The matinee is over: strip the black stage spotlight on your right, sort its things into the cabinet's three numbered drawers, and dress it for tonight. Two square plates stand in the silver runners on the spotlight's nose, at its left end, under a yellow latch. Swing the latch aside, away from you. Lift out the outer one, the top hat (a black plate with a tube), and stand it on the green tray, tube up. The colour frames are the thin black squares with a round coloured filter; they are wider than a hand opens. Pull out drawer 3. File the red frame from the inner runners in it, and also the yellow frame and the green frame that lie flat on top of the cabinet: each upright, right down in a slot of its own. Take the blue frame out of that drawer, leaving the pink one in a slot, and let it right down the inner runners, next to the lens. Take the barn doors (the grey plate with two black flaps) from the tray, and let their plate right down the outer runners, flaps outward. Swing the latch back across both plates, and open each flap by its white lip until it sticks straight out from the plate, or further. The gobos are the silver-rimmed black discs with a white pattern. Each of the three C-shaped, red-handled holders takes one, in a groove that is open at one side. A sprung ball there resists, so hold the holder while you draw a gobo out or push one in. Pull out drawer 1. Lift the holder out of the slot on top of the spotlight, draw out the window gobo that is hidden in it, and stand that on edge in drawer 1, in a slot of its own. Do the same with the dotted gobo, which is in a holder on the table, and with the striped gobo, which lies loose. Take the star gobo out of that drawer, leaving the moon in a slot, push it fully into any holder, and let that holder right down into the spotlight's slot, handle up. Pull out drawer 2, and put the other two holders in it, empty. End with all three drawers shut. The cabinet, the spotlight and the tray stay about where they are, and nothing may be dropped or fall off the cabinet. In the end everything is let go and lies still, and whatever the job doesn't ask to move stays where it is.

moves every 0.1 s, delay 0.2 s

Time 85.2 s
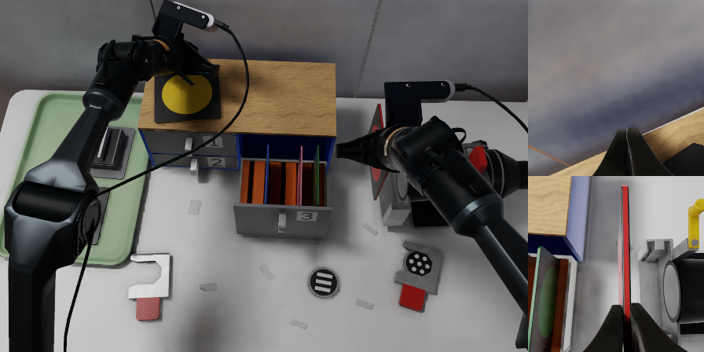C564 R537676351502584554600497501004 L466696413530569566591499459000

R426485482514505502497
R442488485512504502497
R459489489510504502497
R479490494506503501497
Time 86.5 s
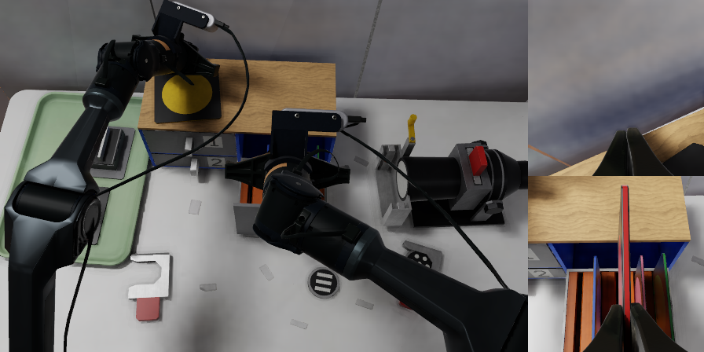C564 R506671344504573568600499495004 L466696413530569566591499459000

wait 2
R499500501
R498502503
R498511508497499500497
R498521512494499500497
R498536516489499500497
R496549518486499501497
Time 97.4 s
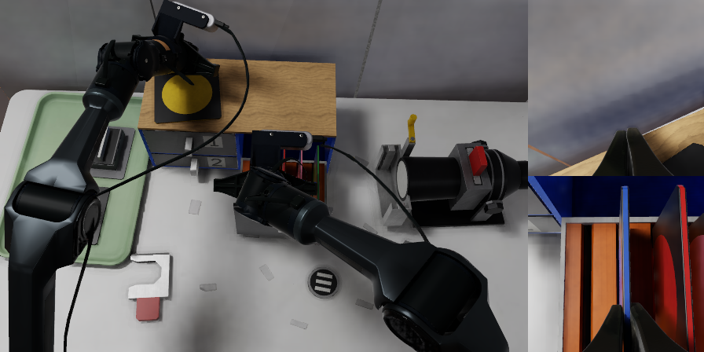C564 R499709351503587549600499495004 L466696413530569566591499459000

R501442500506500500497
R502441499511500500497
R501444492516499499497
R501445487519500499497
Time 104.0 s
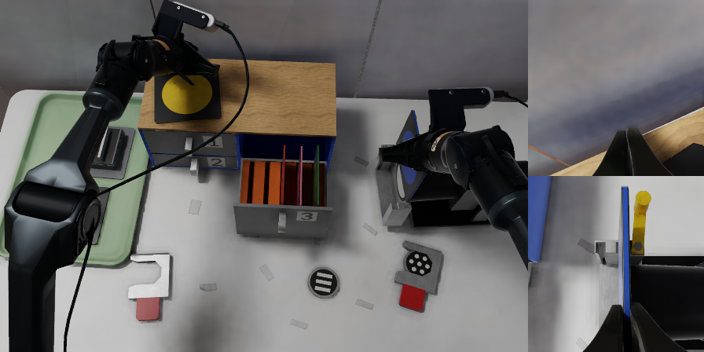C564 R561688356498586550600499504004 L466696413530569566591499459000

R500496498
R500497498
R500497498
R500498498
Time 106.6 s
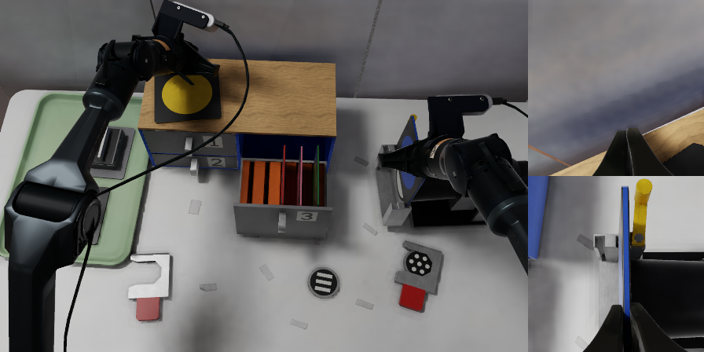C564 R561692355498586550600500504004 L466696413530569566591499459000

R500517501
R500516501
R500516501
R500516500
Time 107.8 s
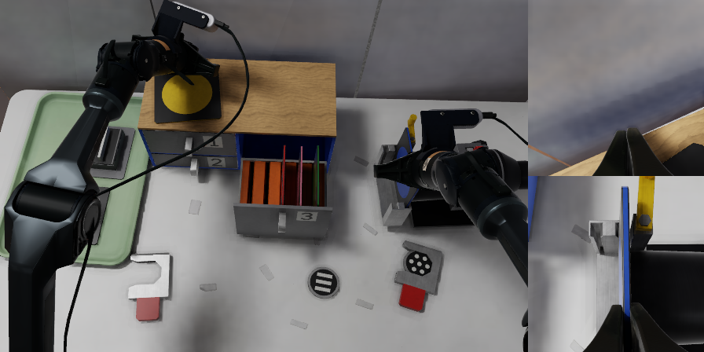C564 R561701355498586550600500504004 L466696413530569566591499459000

R499517500
R499517500
R500517500
R500515500
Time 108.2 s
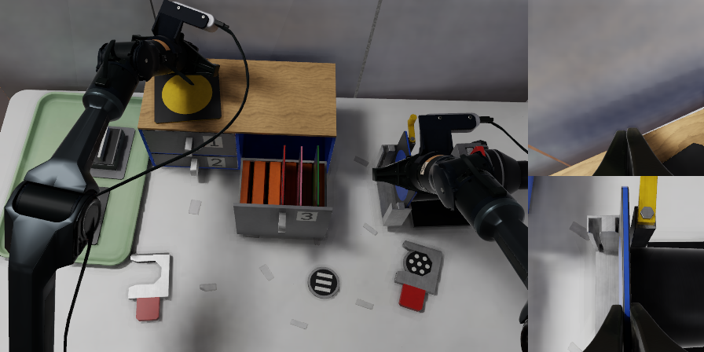C564 R561704355498587550600500504004 L466696413530569566591499459000

R500512500
R500509500
R500508500
R500507500
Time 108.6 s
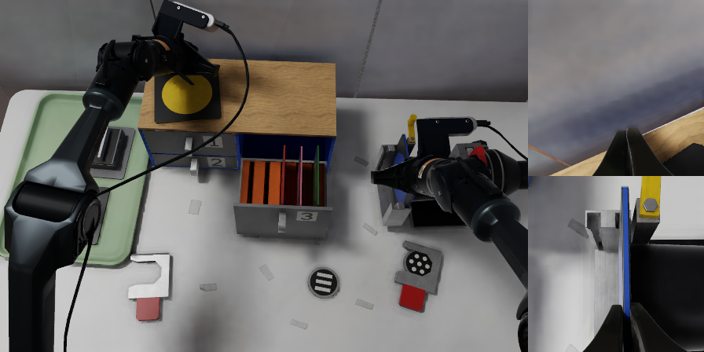C564 R561706355498587550600500504004 L466696413530569566591499459000

R500507500
R500506500
R500503500
R500502499
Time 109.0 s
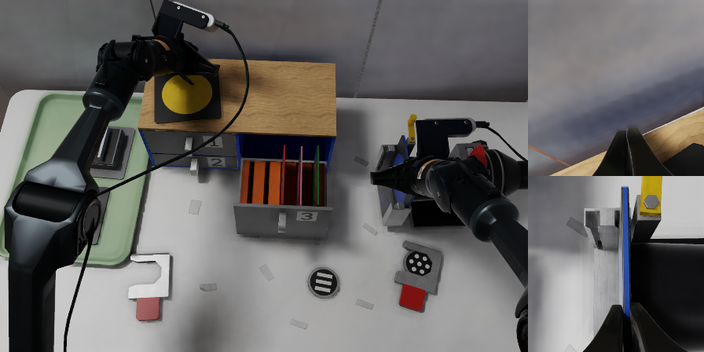C564 R561707355498587550600500504004 L466696413530569566591499459000

R499502499
hold
R500502500500499500514 L499505501
R500502500500499500508 L498510502500499501500
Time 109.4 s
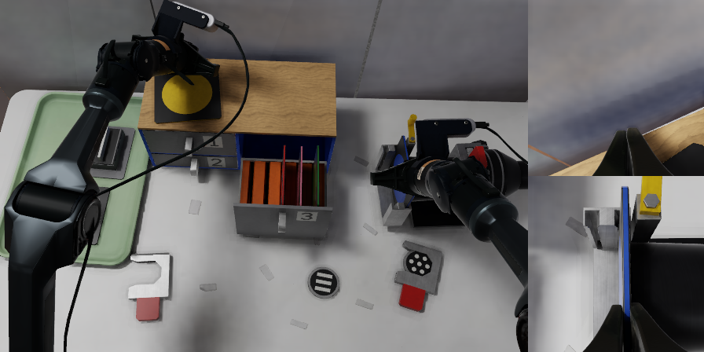C564 R561707355499587550600500504004 L466696413530569566591499459000

L496517499497499502500
R501501498 L494523495494499503500
R501491497 L491527487489500505500
R501480496 L489530479485500506500
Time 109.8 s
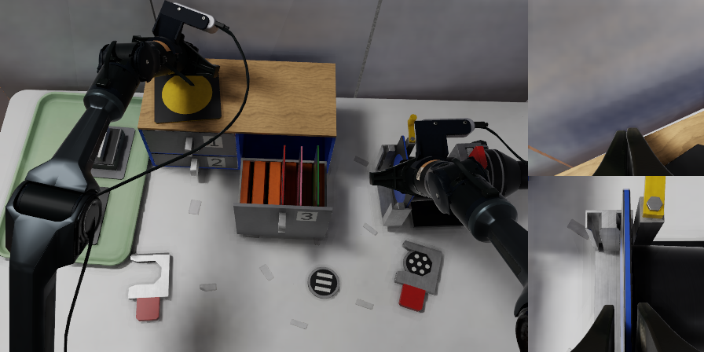C564 R560707355498586551600500504012 L465699413529570565591500459000

R501468495499501500500 L490525480487499505500
R500458496 L492522481489499504500
R499462498 L493522480491499504500
R499471498 L495523478492500503500
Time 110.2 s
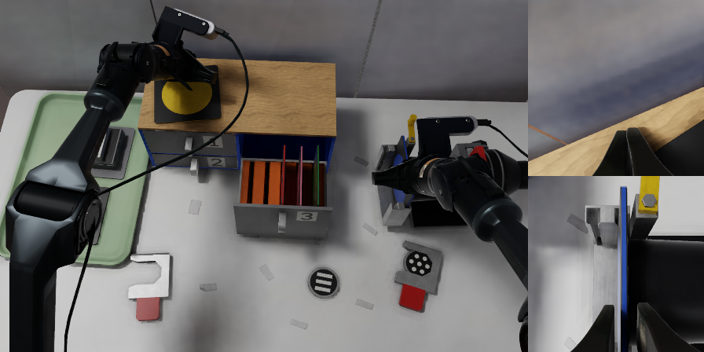C564 R561701354499587549600499504012 L464701410527575561591500459000

R499482498 L496523476492500503500
R498488498 L496523476493500502500
R498490500 L496524475493501503500
R498491500 L498524474493501503500
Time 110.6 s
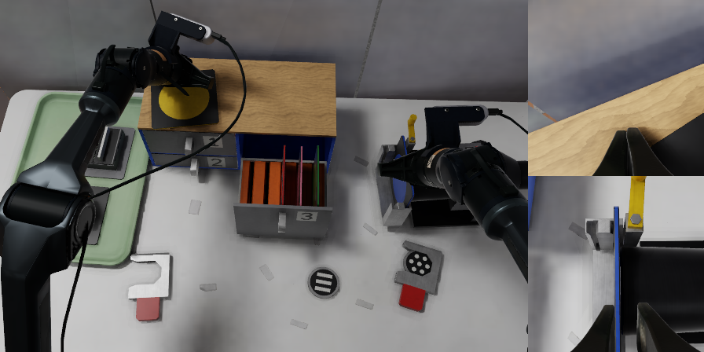C564 R562696353500587549600498504012 L462700406526575561592500461000

R498491501 L499525474492501502500
R498491501 L500525473492502502500
R498492501 L501526472492502502500
R499495500 L502526472491502502500
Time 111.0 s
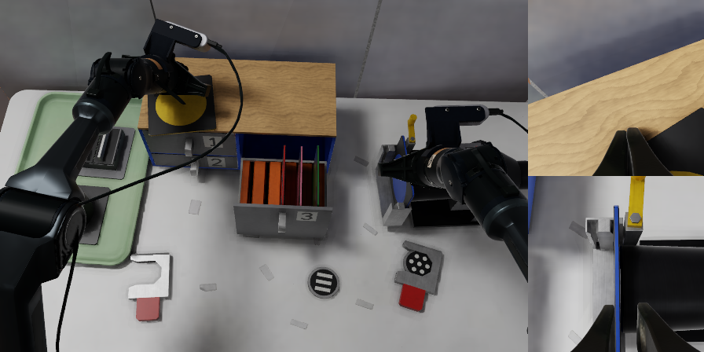C564 R561695353499587549600499503012 L460700402525575562592501462000

R499498500 L503526473491502502500
L504526474491502502500
L505525478492502502500
L505524483493502501500
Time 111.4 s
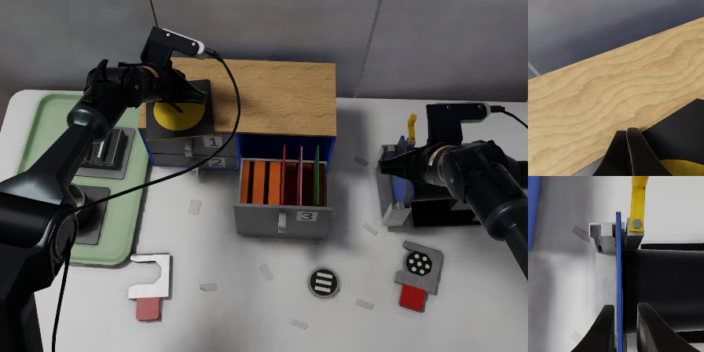C564 R561694353499587550600499504012 L460700398525575562592501462000

L509516493498502499500
L512508502503502497500
L513502506504502496500
L512495509505502497500
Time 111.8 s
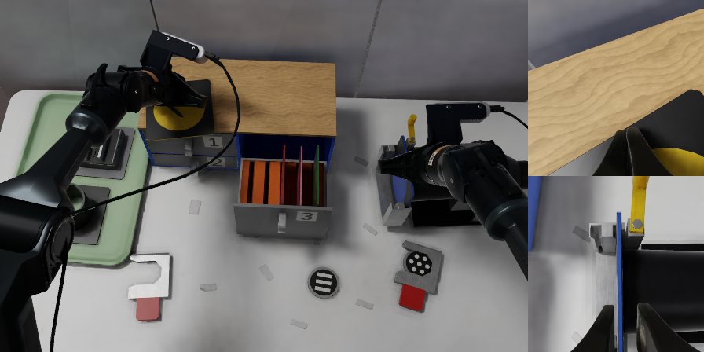C564 R561694353499587550600499504012 L460700397526573563592501461000

L509493506503501498500
L507490504
L506492502
L505496500
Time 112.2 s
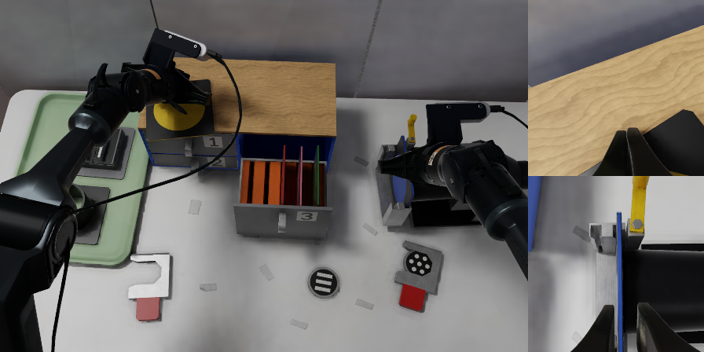C564 R561694353499587550600499504012 L462698400528570566592500460000

L505500499
L505501498
L505501498
L505501498
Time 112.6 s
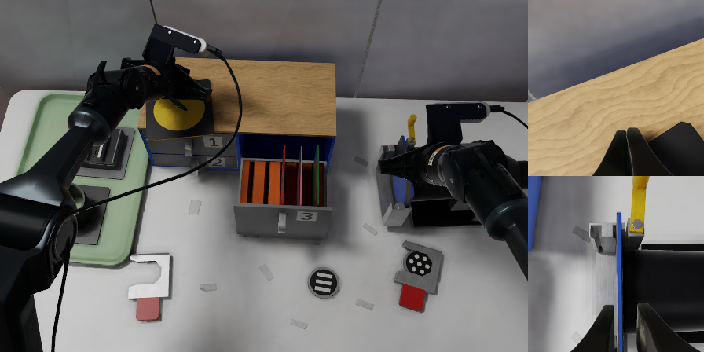C564 R561694353499587550600499504012 L462697401528569566592500460000

L504501498
L502501499
hold
hold
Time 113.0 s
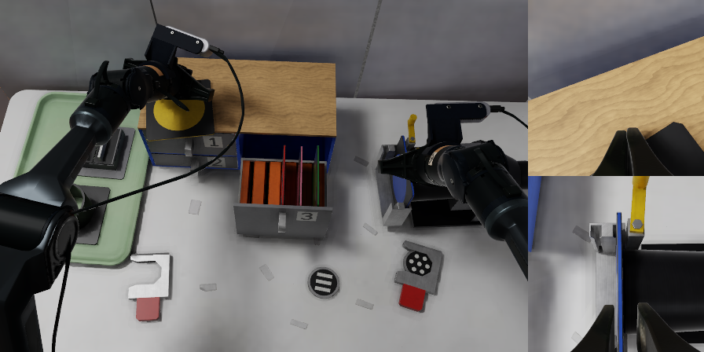C564 R561694353499587550600499504012 L464697400529570566592500460000

hold
L497501507
L494501514
L493503515
L493504511
L492508507
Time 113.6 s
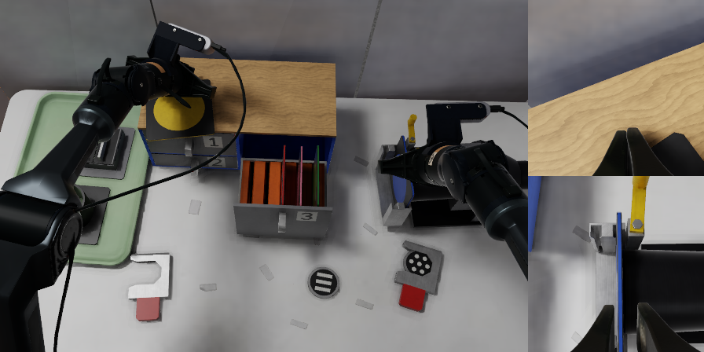C564 R561694353499587550600499504012 L464697403529570565591500459000

L494510503
L492514496496500502500
L490518490492500504500
L488521485489500505500
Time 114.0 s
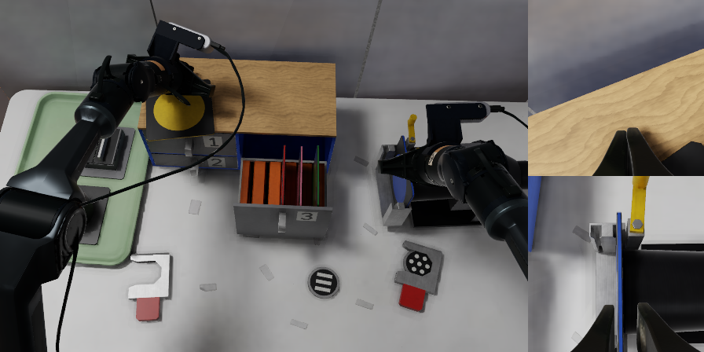C564 R561694353499587550600499504012 L464700404529570565591500459000

L486524482487499505500
L487523480488499505500
L489522480490500504500
L491522478491500503500
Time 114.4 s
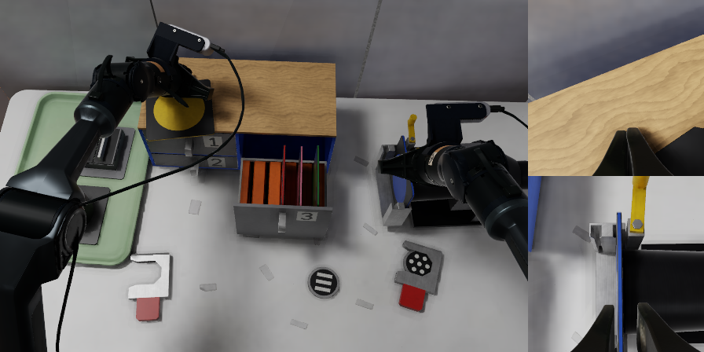C564 R561694353499587550600499504012 L462701402527574561591501460000

L492523476492500502500
L493522477493500502500
L493523478493500502500
L494522483494501502500
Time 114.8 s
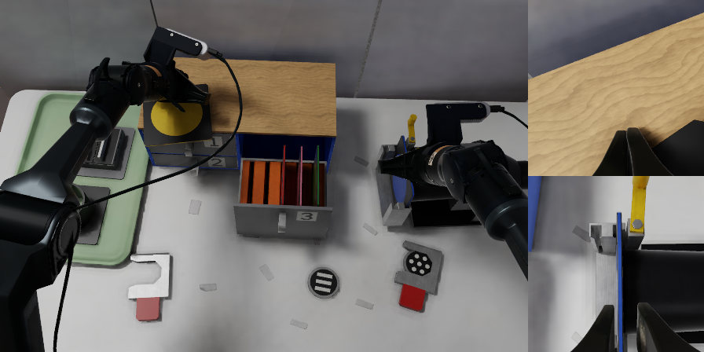C564 R561694353499587550600499504012 L461700398526575560592501460000

L495521487494501501500
L500513498499501499500
L503505506504501497500
L504499510505501496500
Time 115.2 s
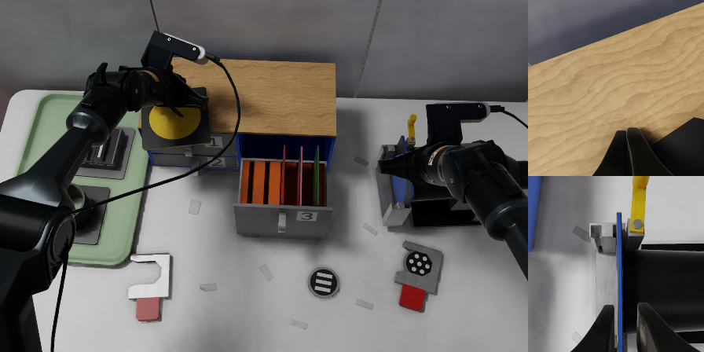C564 R561694353499587550600499504012 L460700397526575561592501460000

L503492512506500496500
L501489509504500498500
L498487508503499499500
L497489505
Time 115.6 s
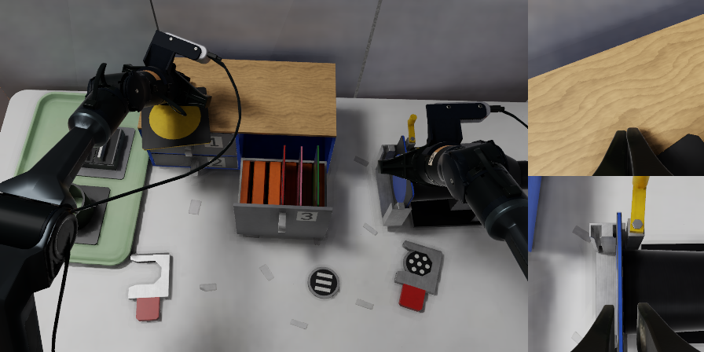C564 R561694353499587550600499504012 L462700399529571564591500459000

L497495502
L497499501
L497499501
L497499501
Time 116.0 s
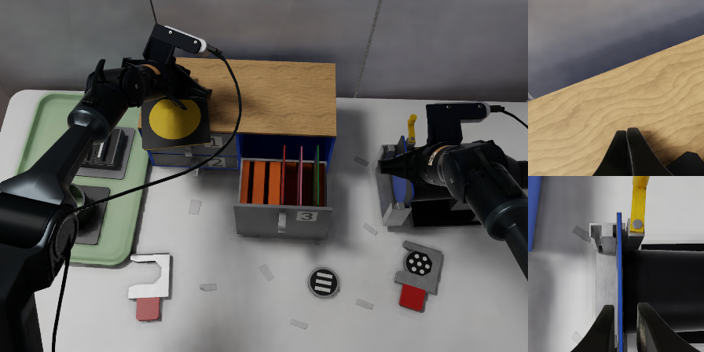C564 R561694353499587550600499504012 L463697400529570565591500459000

L497499501
L497499501
L497499500
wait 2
L499494500
L500489500
L499489492504503505514
L498490485508506510506
L495493471516512520505
L496495461523518527500
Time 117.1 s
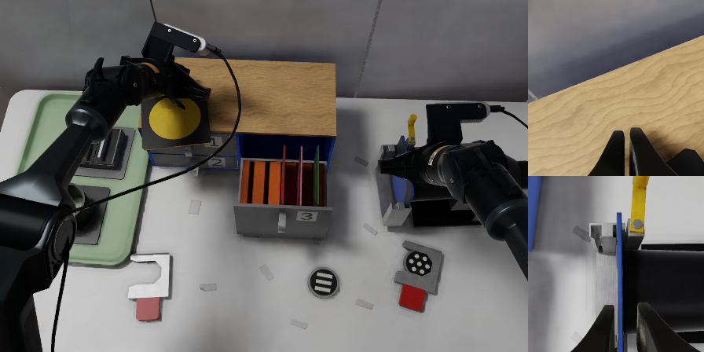C564 R561694353499587550600499504012 L461695399527570566591504458007

L499495454528522531506
L499493453531524532500
L498491452532524531507
L499490451532525530505
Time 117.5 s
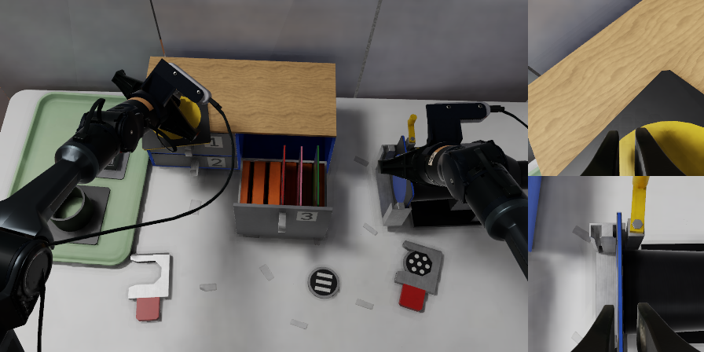C564 R561694353499587550600499504012 L458695384523560577573541446010

L500494450532525529508
L500497450533525529506
L497505461531522528500
L494511472529520528500
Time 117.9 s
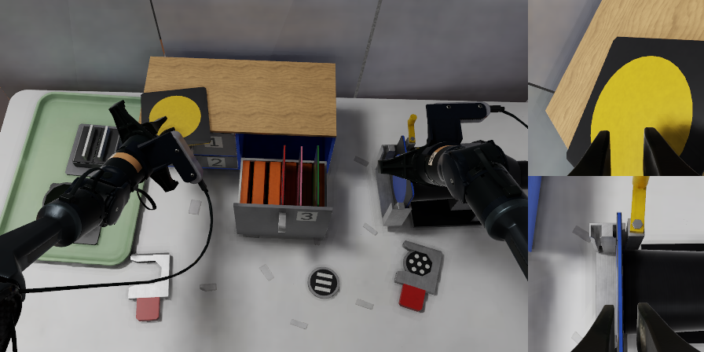C564 R561694353499587550600499504012 L457695368531540586538578450020

L494511486522514522500
L495513492515509517500
L498508496508505509500
L499505497504502504500
